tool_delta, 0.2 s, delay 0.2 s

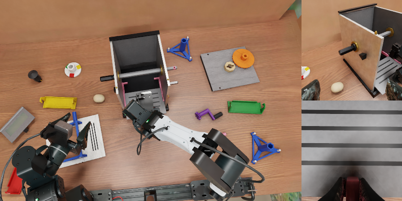R -27 889 263, -7 87 48, 99 -1 15, 12. L -235 674 174, 37 24 90, 92 4 -39, 69. Camera 947, -1 94 34, 100 1 0

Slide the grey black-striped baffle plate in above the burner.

R518499509500500500492 L500500500500500500501
